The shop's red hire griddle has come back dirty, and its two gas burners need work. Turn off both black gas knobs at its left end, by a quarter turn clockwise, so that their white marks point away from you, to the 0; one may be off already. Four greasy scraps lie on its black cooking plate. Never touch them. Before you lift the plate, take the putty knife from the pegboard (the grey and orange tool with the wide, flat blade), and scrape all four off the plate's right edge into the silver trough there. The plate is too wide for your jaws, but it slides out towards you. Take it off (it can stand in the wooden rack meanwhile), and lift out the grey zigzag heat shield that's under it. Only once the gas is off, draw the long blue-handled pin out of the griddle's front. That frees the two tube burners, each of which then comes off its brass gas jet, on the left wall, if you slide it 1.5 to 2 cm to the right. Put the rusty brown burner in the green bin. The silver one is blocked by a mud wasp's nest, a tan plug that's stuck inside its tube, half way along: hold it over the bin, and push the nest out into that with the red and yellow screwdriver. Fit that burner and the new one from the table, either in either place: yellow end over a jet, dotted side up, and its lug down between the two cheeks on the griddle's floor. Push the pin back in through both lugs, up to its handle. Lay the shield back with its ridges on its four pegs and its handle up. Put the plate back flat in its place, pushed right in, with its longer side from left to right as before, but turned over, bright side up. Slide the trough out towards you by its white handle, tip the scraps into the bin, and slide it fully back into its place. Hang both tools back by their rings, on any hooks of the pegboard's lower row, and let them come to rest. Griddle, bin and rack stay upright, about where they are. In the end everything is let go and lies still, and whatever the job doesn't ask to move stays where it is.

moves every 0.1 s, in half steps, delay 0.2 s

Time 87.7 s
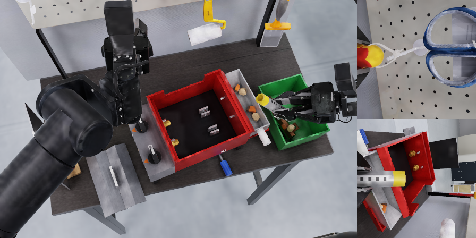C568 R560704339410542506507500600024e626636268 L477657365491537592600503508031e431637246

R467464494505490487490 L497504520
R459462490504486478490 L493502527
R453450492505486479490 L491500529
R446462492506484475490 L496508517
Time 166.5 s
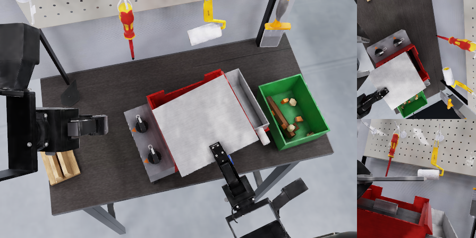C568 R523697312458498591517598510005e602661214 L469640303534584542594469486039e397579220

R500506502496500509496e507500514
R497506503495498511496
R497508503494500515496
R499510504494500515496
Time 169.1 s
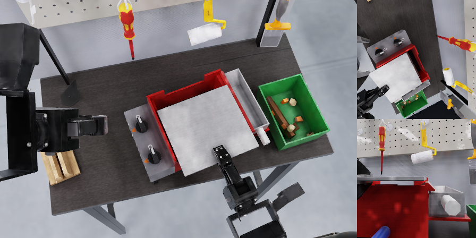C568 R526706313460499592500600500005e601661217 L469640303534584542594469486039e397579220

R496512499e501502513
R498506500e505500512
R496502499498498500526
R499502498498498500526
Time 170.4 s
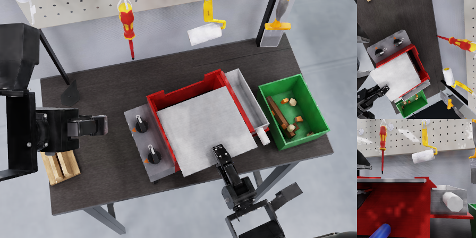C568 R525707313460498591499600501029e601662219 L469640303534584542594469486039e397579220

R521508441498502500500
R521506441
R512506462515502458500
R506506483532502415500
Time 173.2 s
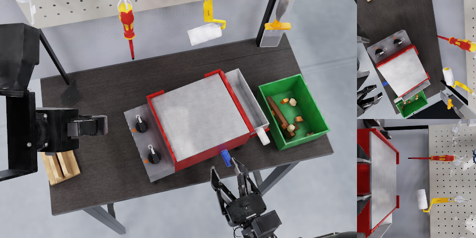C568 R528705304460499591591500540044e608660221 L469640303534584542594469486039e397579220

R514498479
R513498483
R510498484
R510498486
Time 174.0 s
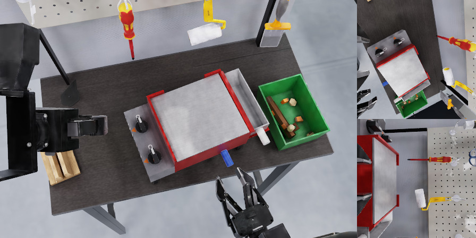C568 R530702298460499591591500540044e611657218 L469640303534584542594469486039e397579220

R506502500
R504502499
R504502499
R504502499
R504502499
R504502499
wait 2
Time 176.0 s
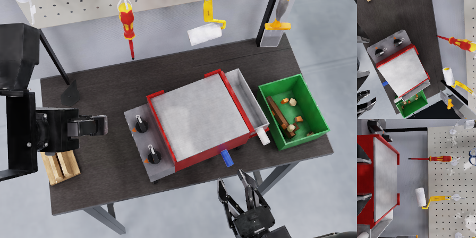C568 R531703297460499592592500540044e612657217 L469640303534584542594469486039e397579220

done
